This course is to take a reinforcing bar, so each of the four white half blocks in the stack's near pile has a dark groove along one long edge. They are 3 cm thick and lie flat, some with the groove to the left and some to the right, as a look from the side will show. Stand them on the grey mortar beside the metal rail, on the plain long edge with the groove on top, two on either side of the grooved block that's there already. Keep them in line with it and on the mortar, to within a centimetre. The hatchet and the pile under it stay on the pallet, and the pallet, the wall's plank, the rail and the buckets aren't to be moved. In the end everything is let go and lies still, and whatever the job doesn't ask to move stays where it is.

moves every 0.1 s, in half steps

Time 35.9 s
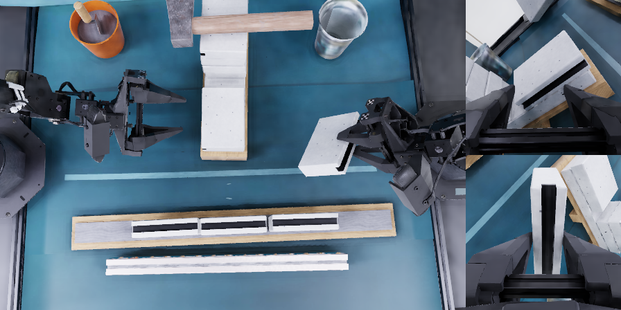C579 R549674293433574509441440555030 L478682310598519498486566426053

R552502455492524468490 L488532503536504492500
R553504451494526468490 L492534504536502492500
R549508448494528470490 L496534502537502490500
R545512444494528470490 L498532502537502490500
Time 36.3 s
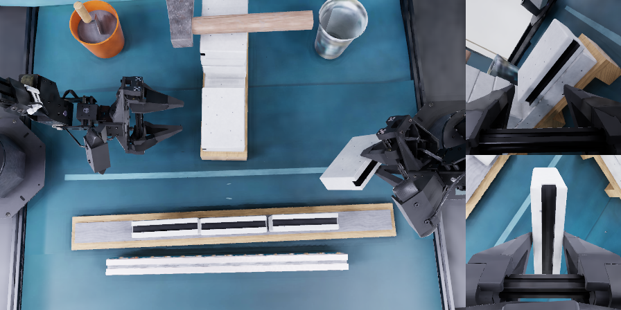C579 R559676285450585513444456570030 L477686310599513500489584446053

R537514444492528470490 L502528500539504490500
R533514442491530472490 L504524498538504492500
R525516443491532472490 L508520500538502492500
R519516441491530474490 L510516501539502490500
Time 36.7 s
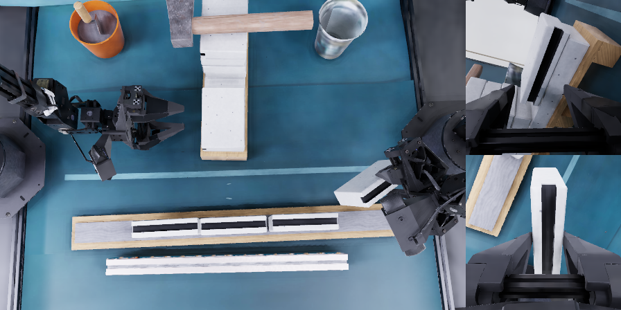C579 R566680276468594515454471584030 L478689310600507501494595471053

R511518444489530475490 L508514498539504490500
R507520446489530475490 L508510496539504490500
R500522452489532477490 L506508498534502492500
R494522456489534477490 L504506498528502491500
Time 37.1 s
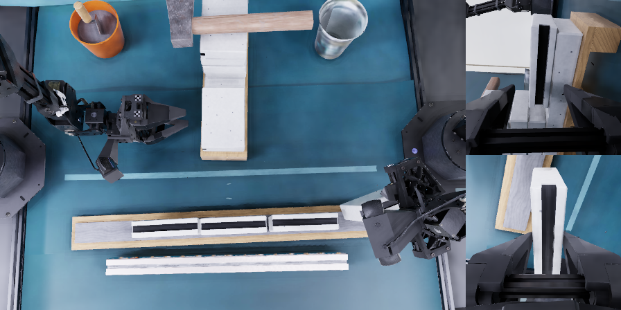C579 R569684269482598512468482593030 L479690310600501501499600493053

R491514472493522486490 L502506498516502495500
R489512475493522488490 L502506498
R487516475491524486490 L500506500
R487514479493520488490 L500506500
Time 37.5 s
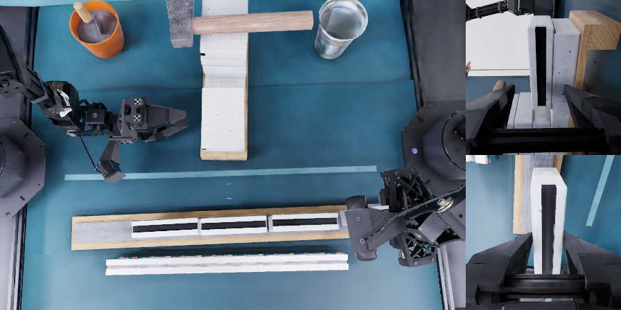C579 R568688265493600507485492598030 L479690310600499500501600501053

R487512485495516490490 L500504500
R487512487496514492490 L500504500
R485512489496514492490 L500504500
R487510487496510492490
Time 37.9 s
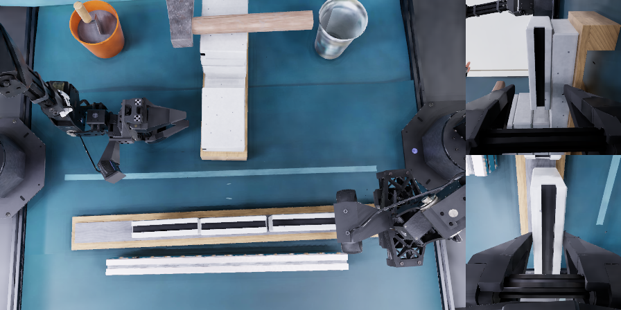C579 R567690263498600504494496600030 L479691310600499500501600501053

R487510489498506494490
R485512489
R486508491
R490502494
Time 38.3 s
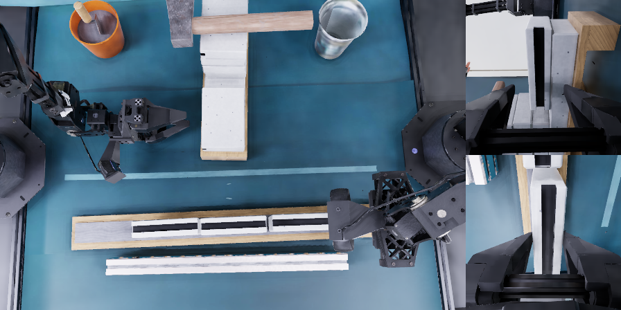C579 R566692263500600503497497600030 L479691310600499500501600501053

R492500496
R492498494
R492498494
R492498494
R496500496
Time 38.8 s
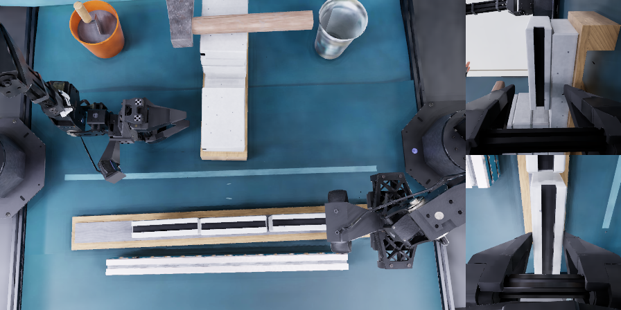C579 R565692262500600503497497600030 L479691310600499500501600500053

hold
hold
hold
hold
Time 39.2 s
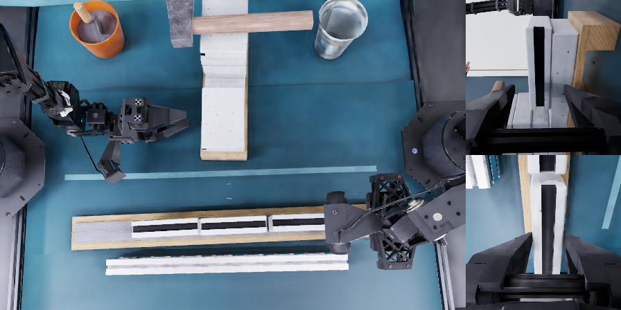C579 R565692262500600503496497600030 L479691310600499500501600500053

hold
R500500500500500500525
R500500500500500500525
R500500500500500500518
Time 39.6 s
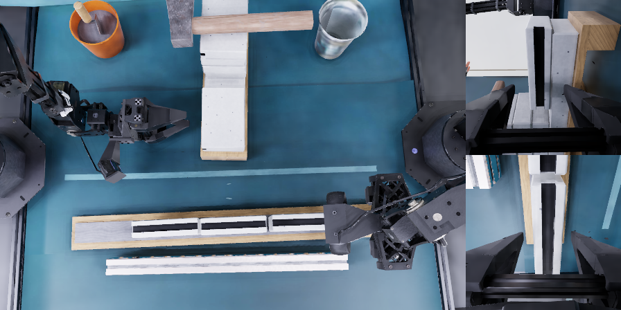C579 R565692262500600503496497600052 L479691310600499500501600500053

hold
hold
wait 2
R500494500
R500486500
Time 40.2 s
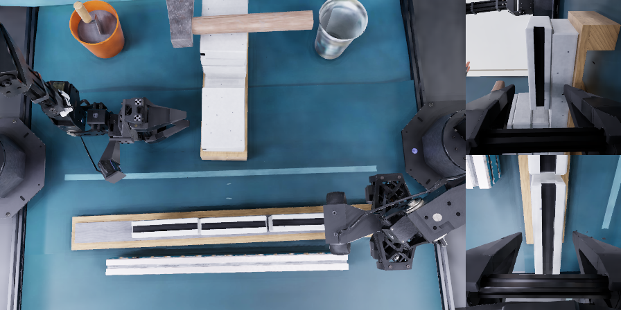C579 R565692262500600503496497600054 L479691310600499500501600500053

R500472500
R500462500
R481454519497500512500
R462454538497502522500
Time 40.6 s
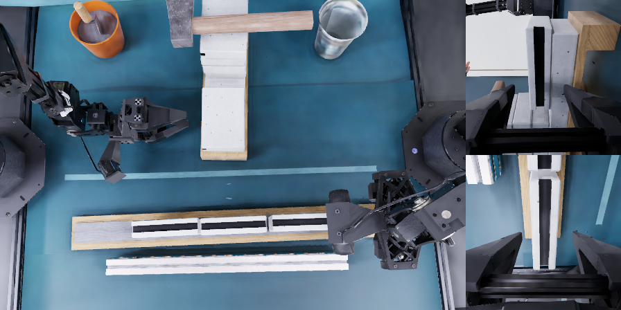C579 R564686264498600504496496600054 L479691310600499500501600500053

R460464540499504522500
R456482546499504524500
R449496551499502528500
R445506561498504530500
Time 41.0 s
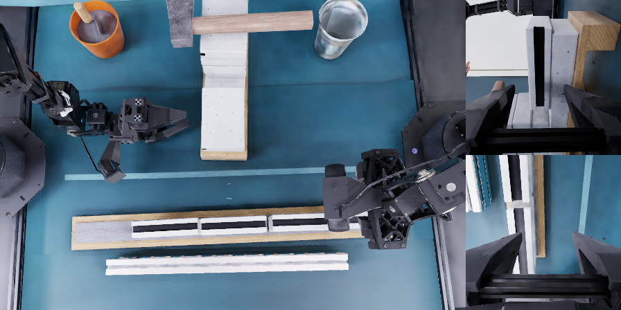C579 R554682271482598502498497600054 L479691310600499500501600500053

R464510548499504520500
R466514546501502520500
R457516550501502524500
R449518559500502530500
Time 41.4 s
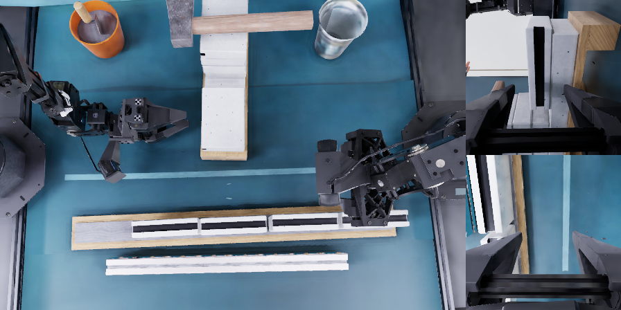C579 R546684280469595503499497600054 L479691310600499500501600500053

R466516546499502522500
R466516544499502522500
R458518548501502524500
R449522559501502528500
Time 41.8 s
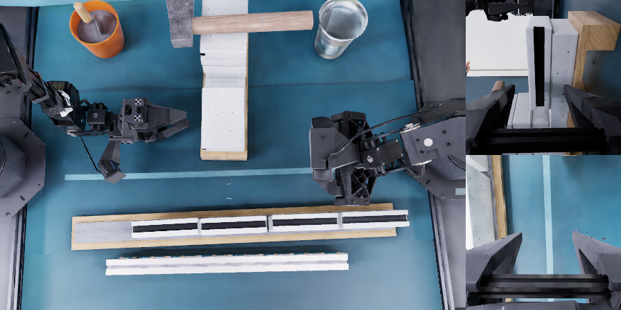C579 R537686288454589502500497600054 L479691310600499500501600500053

R466520544499502518500
R464520542499502520500
R458524544499502524500
R451526550499502528500
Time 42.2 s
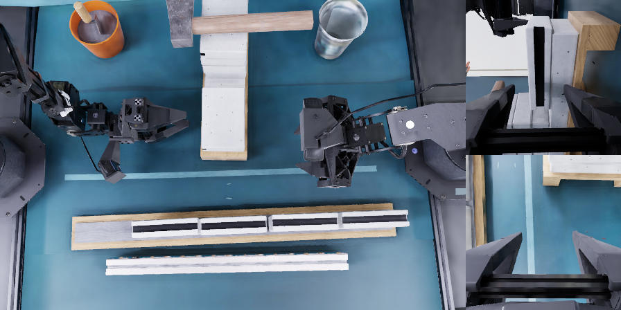C579 R528689296441581502500497600054 L479691310600499500501600500053

R447524553498502532500
R448520547498502534500
R460516538497504528500
R469514526497500528500
